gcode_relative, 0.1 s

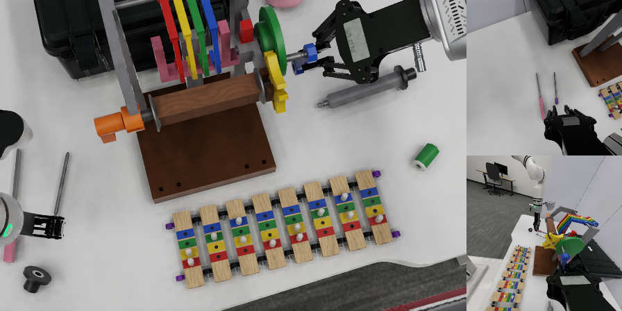R 410 -107 203, 20 77 -61, 95 -1 30, 10. L 348 251 59, 17 -7 -98, -36 -93 0, 28. Camera 110 69 822, 32 -9 -94, -27 -96 0

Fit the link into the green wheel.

T1 G91 G1 X0.3 Y1.1 Z-0.1 A0.0 B0.0 C0.0 S0.0
T2 G91 G1 X0.0 Y0.0 Z0.0 A0.0 B0.0 C0.0 S28.6
